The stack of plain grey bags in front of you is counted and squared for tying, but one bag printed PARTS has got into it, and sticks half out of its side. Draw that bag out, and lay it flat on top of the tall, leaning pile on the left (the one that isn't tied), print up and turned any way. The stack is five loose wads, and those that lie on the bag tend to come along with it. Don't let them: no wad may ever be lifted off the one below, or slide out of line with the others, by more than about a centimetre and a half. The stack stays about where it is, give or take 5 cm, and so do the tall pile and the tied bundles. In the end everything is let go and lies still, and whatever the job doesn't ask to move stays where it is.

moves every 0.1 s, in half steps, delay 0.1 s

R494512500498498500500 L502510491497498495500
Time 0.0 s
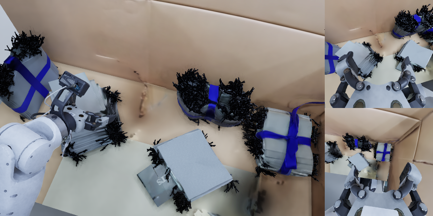C565 R600616319508583555599499488121e581569208 L452675337543559568586497449121e401685233

R487524497496496499500 L504518484494498491500
R466554496491490498486 L512542464485494481482e487502450
R451578494487486497486 L514560449478490470482e490506426
R438604491483482496477 L515586430473490466469
R431614489483480496484 L518594423469488458478
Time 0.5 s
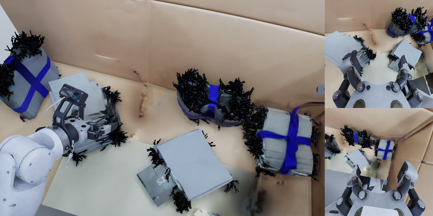C565 R593628319505587550600497496106e579569210 L454684329550559564586477454101e402686223

R427622488481478497477 L521596420466486457469
R427620488478478495484 L520594423469484458479e541508393
R427622488478478495477 L523594422469486458472e544500396
R427622488481478497484 L523598420467488461482
R427624488481478497477 L528598425470488462489
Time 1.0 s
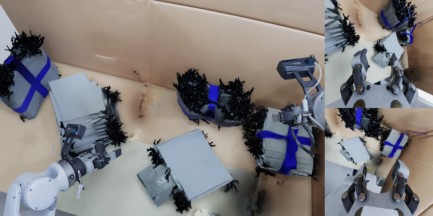C565 R575657316500594535599495515072e575573220 L460707309564553555573437475057e413691198

R427624488480478495484 L533596426470488462500
R426624486480478495477 L535596425470488462500
R426622486479478497484 L535594427472488464500
R427620488481480497477 L536592431473488466500
R427622490481480497484 L537590433473488466500
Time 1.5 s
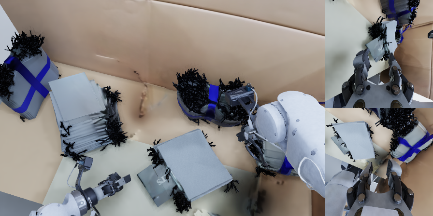C565 R558687313498598519594496534037e568584235 L469731291575543551549413500051e426689182

R427620490481478497477 L531576445478490470500
R429618487481478497484 L525564452482494478500
R439600489484482496480e483584548 L517540469488496485500
R448584489487486497488e493578539 L512526481491498490500
R463554493490492501500 L506512492
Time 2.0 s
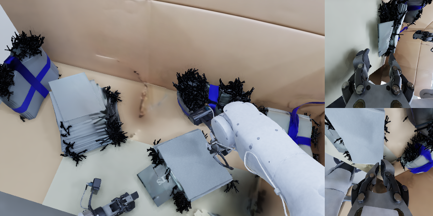C565 R542713311500600504587498550002e561602249 L475746280580535550530406517051e432688178

R478534495494494500500 L503504497
R490516501
R496506499e509510504
Re511504501
hold
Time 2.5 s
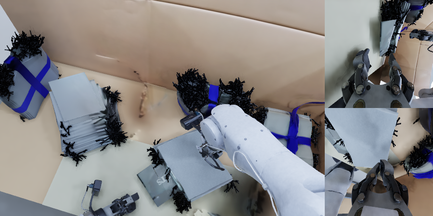C565 R538719311500600501585500553000e560609252 L475747279580534549529406518051e433688178

hold
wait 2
R500512502 L507504504
R497522505 L515508509
R494542508 L525516516
R490556509e506554515 L533522523
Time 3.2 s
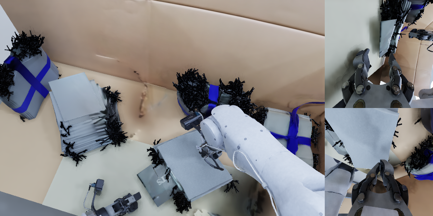C565 R537722311500600500585500552000e561612253 L477748280580534549529406518051e434689180

R491560504e508558515 L537516526
R488554503 L539508525
R493540504 L539502525
R495530503 L539502523
R497520503 L533500523
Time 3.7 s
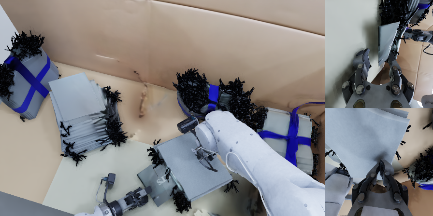C565 R536734312500600500585500552000e561623255 L487751286580534549529406518051e437693184

R499518502 L530500519
R498514500e509516502 L513486511502498501500
R498512500e511514501 L500470502505498503500
R498506499 L493464498505500505500
R498504499 L493464496505500505500
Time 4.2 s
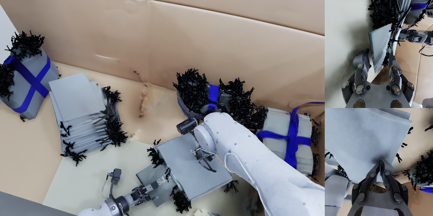C565 R536737313500600500585500553000e561627256 L491747289580533550529406516051e440693185

R498504499 L495478495503500503460
R498504499 L497494497500500502460e488496493
R498504499 L500504498500500502461e489498499
R498504499 L498502499500500502480
R498504499 L498502499498500500492
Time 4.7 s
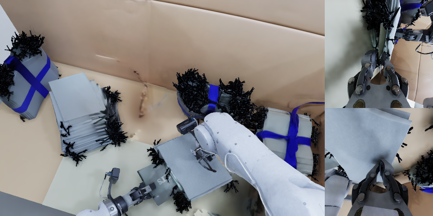C565 R536737313500600500585500553000e561627256 L491743289579533551531406513009e438692183

L498504499498500500492
L498504499500500500492
L498504499
hold
hold
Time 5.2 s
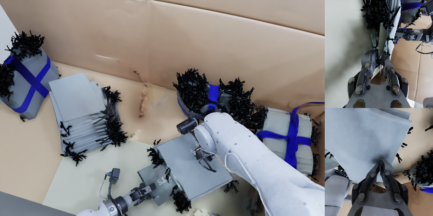C565 R536737313500600500585500553000e561627256 L491743289579533551531406514009e438692182

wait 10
L493498496
L485498491
L468500479
L454500473
L444502467
L442502465
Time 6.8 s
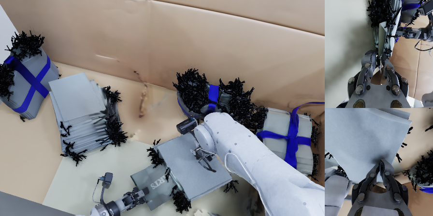C565 R536737313500600500585500553000e561627256 L483743284579533551530406514008e435689179

L441502463
L444500465
L446494466
L446486466
Re510506499 L452464473
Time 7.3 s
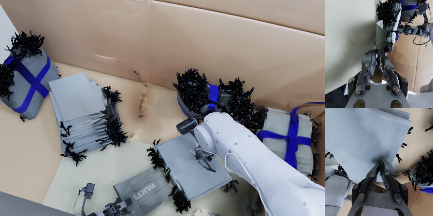C565 R536737313500600500585500553000e561627256 L469742276579533551531406514008e429684174

Re511506501 L455446478
L462418505496498499493
L468398527491498496493
R500488498 L471382547499498496493
R500474498 L467384556502496500493
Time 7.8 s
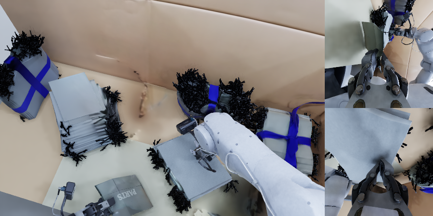C565 R535737313500600500585500553000e563626256 L458724276579534551528406520008e422679170

R500450500500500500514 L463388565502492501493
R500432502500500500514 L460390572504490501493
R501424506502500500540 L457398581504486501493
R501428506502500500532 L454404588504484501493
R501446504502502501527 L454414594504480501493
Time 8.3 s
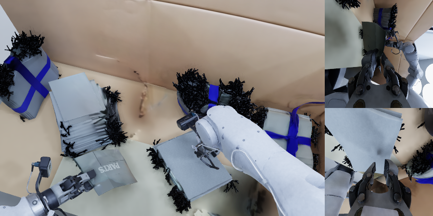C565 R535724312500600500585500553031e564618254 L447699294573535559526406524008e414681179

R501464504502502501511 L451420601504476501493
R500482502500500500505 L453432607504472499493
R500492502e513504501 L450444614504470499493
Re515508500 L453460617504464499493
L456470620504460501493
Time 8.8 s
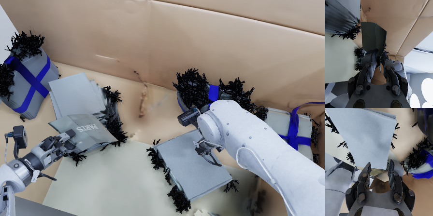C565 R536718313500600500585500553050e566614253 L432684321554535576520406529008e409689199

L463482621504456499493
L466488624504454499493
L474496624501452498493
L476498624501452498493
L486498607503460497493
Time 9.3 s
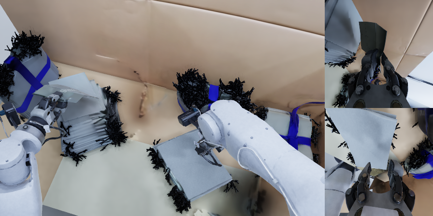C565 R536718313499600500585501552050e567614253 L418682352514535592507406535008e418696222

L492498589503468497493
L501498551501482498493
L510494524501494498493
Re511506501 L508496508
Re511506501 L509498502
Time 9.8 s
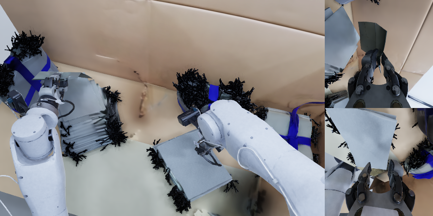C565 R536718313500600500585500553050e567615253 L415683366495534594499406534008e430697237

L506498500
L506496500
L506496500
L506498500
L502498501
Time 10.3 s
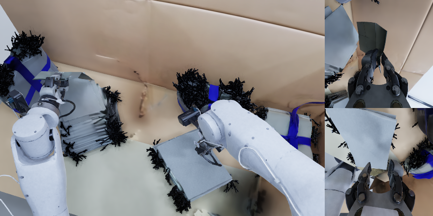C565 R536718313499600500585500552050e568615253 L415683366496534594498406534008e430697237

hold
hold
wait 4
L500516500
L500530500
L501556496
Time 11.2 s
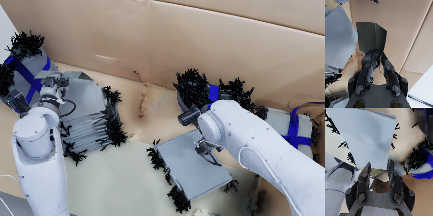C565 R536718313499600500585500553050e568615253 L415684367496533594499406533008e431697236

L502570491496500499493
L502570468481500499493
L501556448471500499493
L501546446469500500493
L500556451471502499493
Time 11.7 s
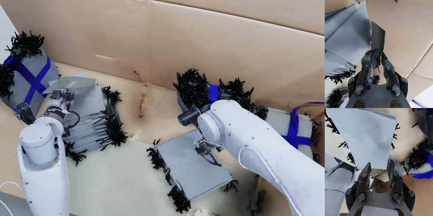C565 R536718313499600500585500552050e568615253 L416699359496547588498412547008e429698231

L501532473481500499493
L499536480475498500493e330436488
L500550475468500504493e338424504
L499574471462502504493e373428514
L496582474462502504493e413438522
